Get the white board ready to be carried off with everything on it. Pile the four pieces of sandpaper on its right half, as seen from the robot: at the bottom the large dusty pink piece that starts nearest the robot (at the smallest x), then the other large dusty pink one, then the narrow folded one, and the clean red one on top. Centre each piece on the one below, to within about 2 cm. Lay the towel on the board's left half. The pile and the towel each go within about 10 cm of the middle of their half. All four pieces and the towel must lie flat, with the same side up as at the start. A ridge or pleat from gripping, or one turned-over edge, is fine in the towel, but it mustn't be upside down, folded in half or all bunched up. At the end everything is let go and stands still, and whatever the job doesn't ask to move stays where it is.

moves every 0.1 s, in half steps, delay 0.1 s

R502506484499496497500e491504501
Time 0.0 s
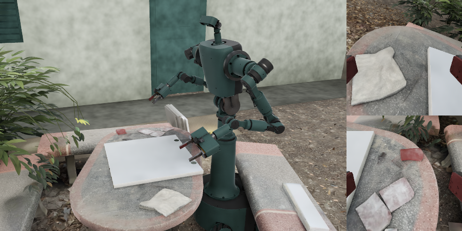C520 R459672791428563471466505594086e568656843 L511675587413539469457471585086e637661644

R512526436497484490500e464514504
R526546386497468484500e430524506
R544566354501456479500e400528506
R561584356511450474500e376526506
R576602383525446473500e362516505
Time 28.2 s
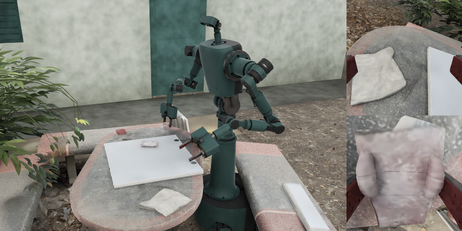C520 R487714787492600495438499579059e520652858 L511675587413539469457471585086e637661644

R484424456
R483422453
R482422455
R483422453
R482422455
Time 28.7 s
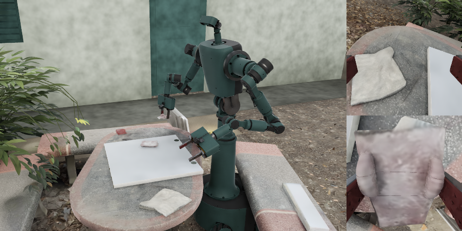C520 R482693776492600495439499579059e508657843 L511675587413539469457471585086e637661644

R489456473
R496490492
hold
hold
R499502496e499500496
R497510480499506497500e495502485
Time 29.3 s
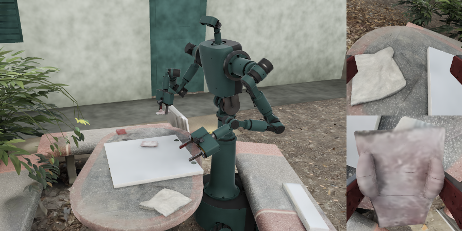C520 R481688771492599494439500580059e501657832 L511675587413539469457471585086e637661644

R489520460499512496500e489502473
R484530443499516496500e483502458
R481536429498520493500e480500448
R481540419498522493500e478498437
R477544411500526494500e476496430
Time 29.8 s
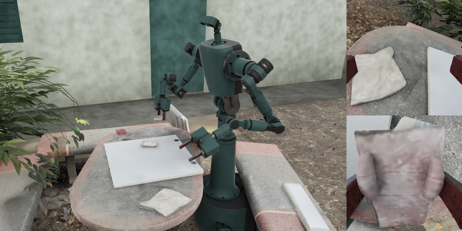C520 R476697753497600494456504590059e497657820 L511675587413539469457471585086e637661644

R475544406502528494500e475490423
R473540405501528498500e476486419
R472540407503528499500e481482419
R471536411502530501500e481478417
R469532421503530503500e485474424
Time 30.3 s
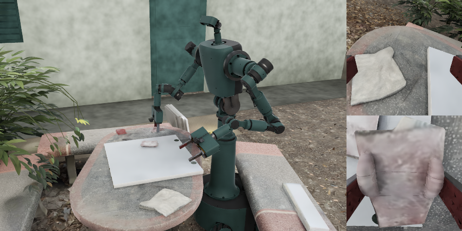C520 R469707731497600496480503598059e492653802 L511675587413539469457471585086e637661644

R468526429502526505500e486472427
R469520438502524507500e492472435
R470512449502522507500e495474443
R474508459502518507500e495478454
R481504470501512504500e497482467
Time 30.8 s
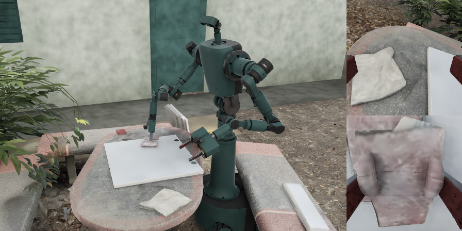C520 R461712715491600500503500600059e490647786 L511675587413539469457471585086e637661644

R488504485499508502500e500490483
R496500494e499498496
hold
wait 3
R500504500
R500506500
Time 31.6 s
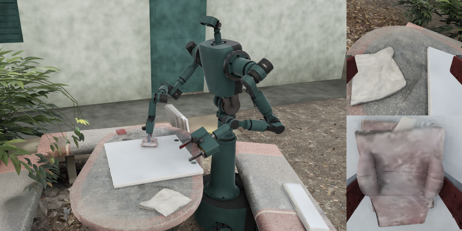C520 R460713713490600500506501600059e489645783 L511675587413539469457471585086e637661644

R500506500
R500506500
R500508500
R500508500e515508495
R500506500e517510493
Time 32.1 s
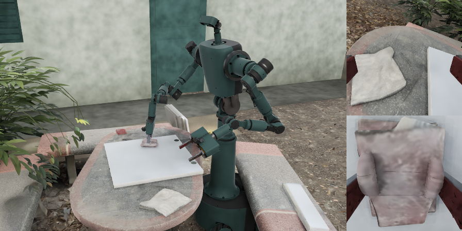C520 R460715713490599500506501600059e490646782 L511675587413539469457471585086e637661644

R502506501
R500506500
hold
hold
hold
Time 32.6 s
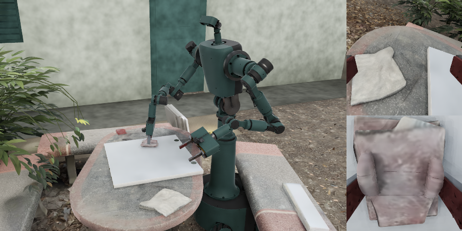C520 R460716713490600500506501600059e492647782 L511675587413539469457471585086e637661644

hold
R500498500500500500527
R500496500500500500527
R500486500500500500515
R500474500
R496460505
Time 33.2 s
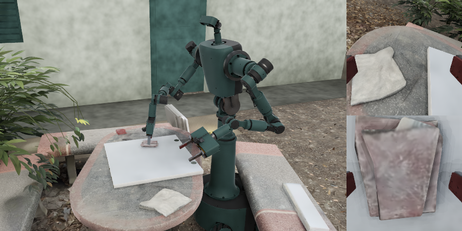C520 R460713713490600500506501600086e491647782 L511675587413539469457471585086e637661644

R491450512
R479440522e490498509
R472432530e488496510
R485462518
R497492503
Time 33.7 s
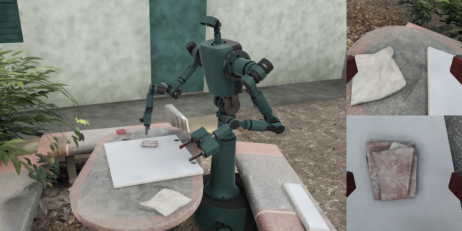C520 R456699718490599499506501600086e488645784 L511675587413539469457471585086e637661644

hold
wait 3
R485510512500508500500e494498504
R446534542503530499500e482494521
R398560589503558497500e467488539
R361572631503580497500e456482556
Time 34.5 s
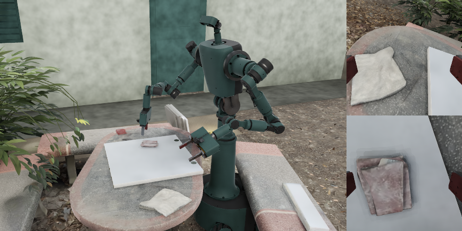C520 R445706727492600502529500596086e484644790 L511675587413539469457471585086e637661644

R345572665500592500500e451476565
R348560685499596504500e455474571
R366544688498592506500e462474563
R398526659497574508500e473478552
R442514600500544506500e484486532
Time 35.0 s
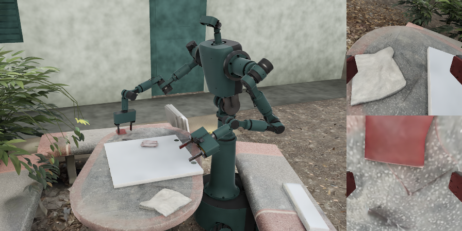C520 R408721773493600507591503542086e475639804 L511675587413539469457471585086e637661644

R481504540501516503500e495496513
R495500507
hold
hold
hold
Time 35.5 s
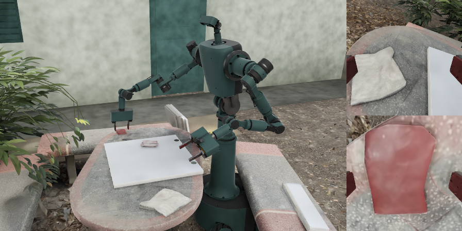C520 R405721777493599508593504535086e473637807 L511675587413539469457471585086e637661644

hold
R498502499
R497504497
R497504497
R497506497
R497506497
R497506497
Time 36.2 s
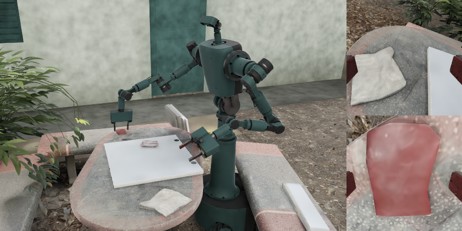C520 R404722777493599508594504535086e473637805 L511675587413539469457471585086e637661644

R498506499
R498506499
R498506499
R498506499
R500508500
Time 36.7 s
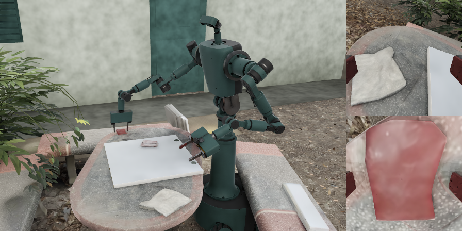C520 R404724777493599508594504535086e473636803 L511675587413539469457471585086e637661644

R501508498
R501506498
R500506500
R500508500
R500504500
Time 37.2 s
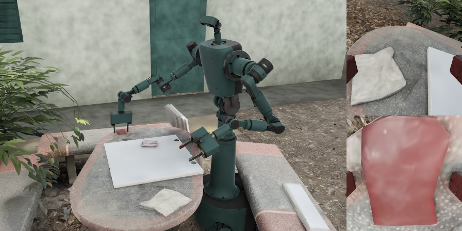C520 R404726777493599508594504535086e473636802 L511675587413539469457471585086e637661644

hold
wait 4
R500500500500500500495
R500500500500500500495
R500500500500500500489
R500500500500500500489
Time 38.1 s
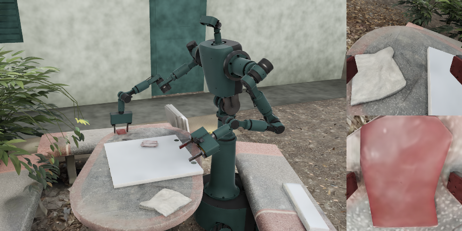C520 R404726777493599508593504535076e473636801 L511675587413539469457471585086e637661644

R500500500500500500489
R500500500500500500489
R500500500500500500489
R500500500500500500495
R500500500500500500495
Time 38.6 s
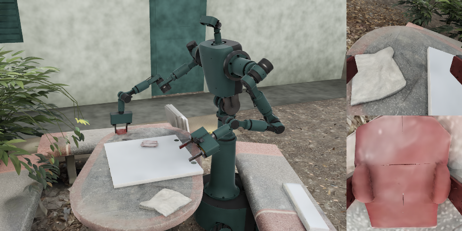C520 R404726777493599508593504535071e473636802 L511675587413539469457471585086e637661644

R503476499500500500495
R503454499500500500505
R510440489
R522428474
R528424470
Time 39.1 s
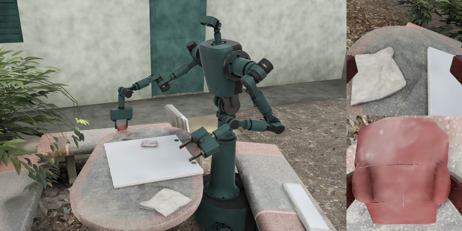C520 R407713773493599507593504535071e472636807 L511675587413539469457471585086e637661644

R527422465
R529422468
R530422464e501502485
R518458481e505506485
R504492495
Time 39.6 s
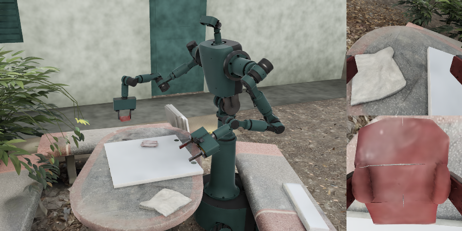C520 R414695765492599507593505536071e472636809 L511675587413539469457471585086e637661644

hold
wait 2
R506504489500492500500e502502494
R525518454502472501500e509510480
R553534413503446499500e520518463
R581542381501426498500e528524451
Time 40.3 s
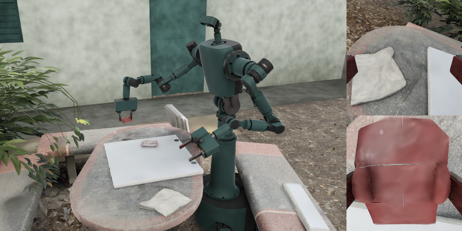C520 R422700753491599506579503561071e476639803 L511675587413539469457471585086e637661644

R605546362500416500500e537526445
R625546354498410499500e543526439
R635538357496410499500e545524440
R627528378496422499500e541518447
R606518407496440501500e534512459
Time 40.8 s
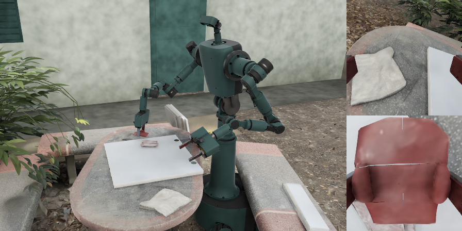C520 R454710717490599496512505599071e484644791 L511675587413539469457471585086e637661644

R566508447497464501500e521508476
R525502479500486500500e509502488
R503500497
hold
hold
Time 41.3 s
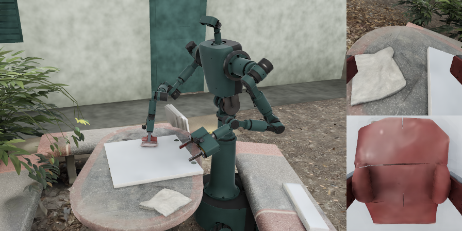C520 R460711713490599494500506600071e488646786 L511675587413539469457471585086e637661644

hold
R500504500
R501506498
R501506498
R500508500
R500508500
R500506500e516510497
R499506502e517512495
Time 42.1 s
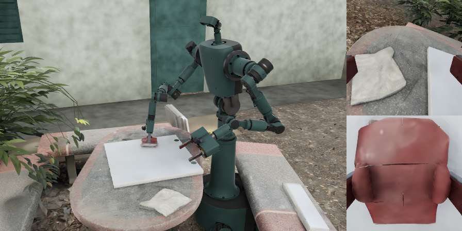C520 R460713713490599494500506600071e489646786 L511675587413539469457471585086e637661644

R502508501
R500506500
hold
hold
hold
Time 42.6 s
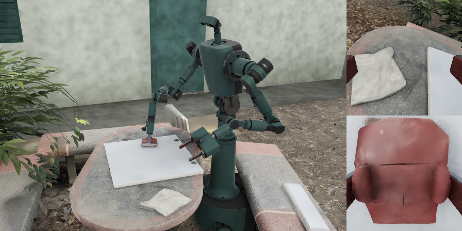C520 R460714713490599494500506600071e490647786 L511675587413539469457471585086e637661644

hold
R500498500500500500516
R500496500500500500516
R502482501500500500507
R501468503
R501450515
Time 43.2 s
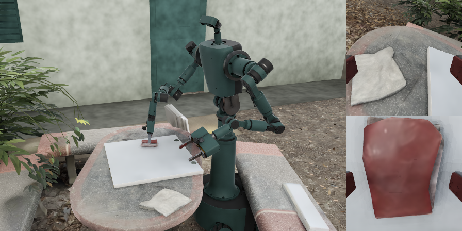C520 R461710713490599495500505600086e490648787 L511675587413539469457471585086e637661644

R503436527
R507428545e499512527
R511422557e502516535
R511422564
R512422562
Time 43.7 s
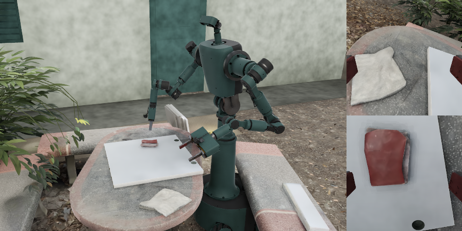C520 R463688727490599495500505600086e487648793 L511675587413539469457471585086e637661644

R511424564
R511422564
R506456536
R501490509e505504498
hold
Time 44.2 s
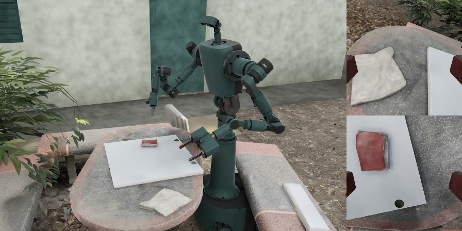C520 R465676737490599494500506600086e486648798 L511675587413539469457471585086e637661644

hold
hold
hold
L488504510500504500500e495504492
L456512539503516499500e480514467
L420524575504534495500e457526436
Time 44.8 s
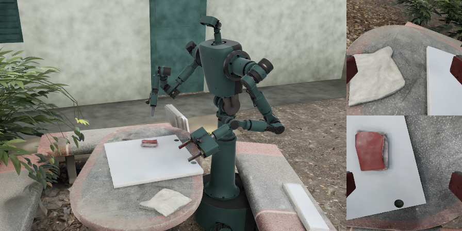C520 R465676737490599494500506600086e486649798 L507676590412539473461471587086e633663638

L395534609502548490500e436530407
L391546631497560484500e416526385
L406558636489568479500e400514366
L434572619480570472500e387494353
L470590578469570461500e381470346
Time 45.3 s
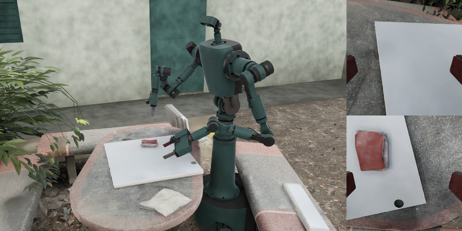C520 R465676737490599494500506600086e486649798 L482695626424561524517483597086e610663606

L502600518461564456500e381444346
L528598453458554453500e392422357
L550584392456542450500e408404371
L558558351458530453500e428396389
L561532333461518456500e445398410
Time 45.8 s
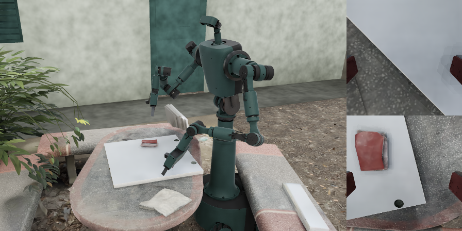C520 R465676737490599494500506600086e486649798 L494719605472595517553501585086e587645574

L560510345469508463500e463410431
L549496377478504473500e479430452
L528492423486500484500e489458473
L510496472496498494500e497484490
L501498496
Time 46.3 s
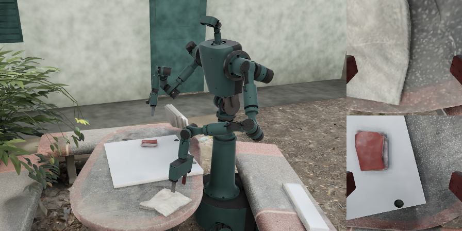C520 R465676737490599494500506600086e486649798 L503718582489599503556504583086e581631562

hold
hold
hold
L499502502500502500460
L496504505500502500460
L494504504500500500473
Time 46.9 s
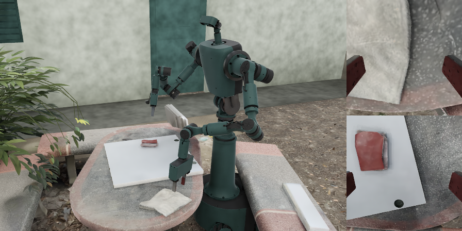C520 R465676737490599494500506600086e486649798 L503719583490599503556503583053e580631562

L494506504500500500491e503524516
L497504503e507526517
L499506504
L499508504
L497508501
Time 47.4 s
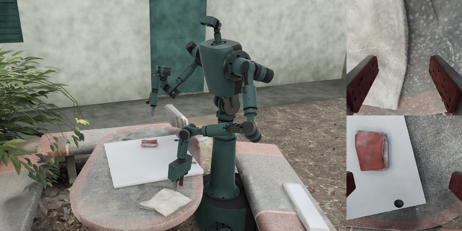C520 R465676737490599494500506600086e486649798 L502720584490599504556503583046e580634565

L497508501
L497506501
L499506502
L500508500e505514508
L500508500e505514510
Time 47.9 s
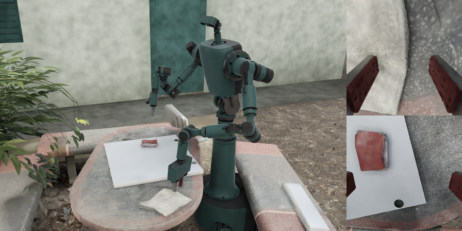C520 R465676737490599494500506600086e486649798 L502722584490599504556503583046e580636566

L500508500500502500500
L500506500
L500506500
L500508500
L500508500
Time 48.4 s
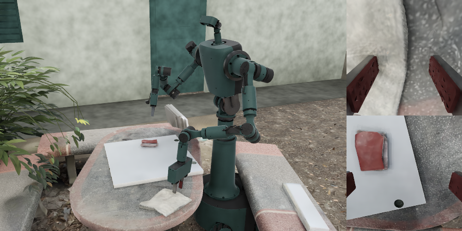C520 R465676737490599494500506600086e486649798 L502724584490599504556503583046e580637567

L500508500
L500506500
L499506502
L498508499
L500510500
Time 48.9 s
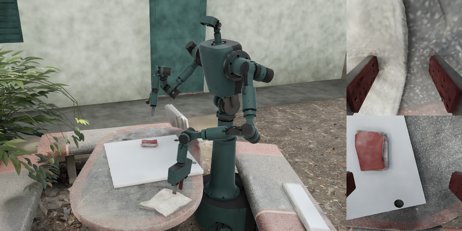C520 R465676737490599494500506600086e486649798 L502725584490599504556503583046e580638567

L500508500
L500506500
L500506500
L500508500
L500508500
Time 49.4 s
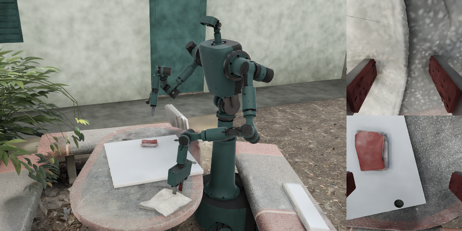C520 R465676737490599494500506600086e486649798 L501727584490599504556503583046e580639568

L500500500
L500500500
L500502500
L500498500
L502496501
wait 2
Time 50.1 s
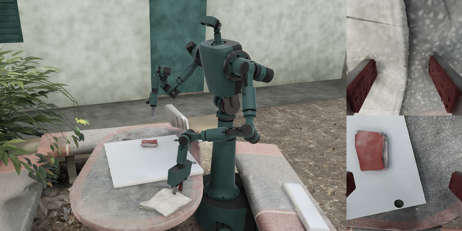C520 R465676737490599494500506600086e486649798 L501727584489599504556503583045e580639568

hold
hold
L500500500500500500460
L500500500500500500460
L500500500500500500470
L500500500500500500488
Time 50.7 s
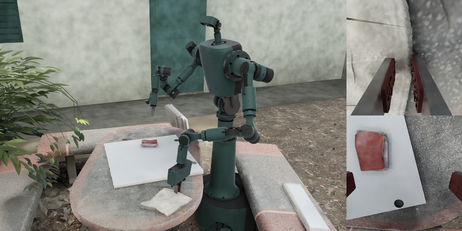C520 R465676737490599494500506600086e486649798 L501727584489599504557503582009e580639568

L500500500500500500492
L500500500500500500492
L500500500500500500492
L499476504500496500492
L498454510500492500492
L496440522500482500492
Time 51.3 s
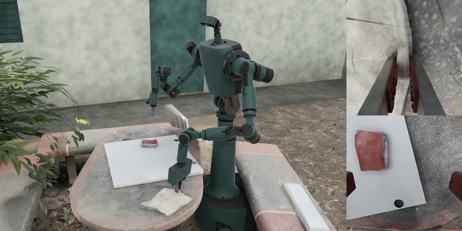C520 R465676737490599494500506600086e486649798 L502721586490599503552503585009e580638568

L493432531500474500492
L492432535500474500492
L491430537499474502492
L494460521499486502492
L498490506
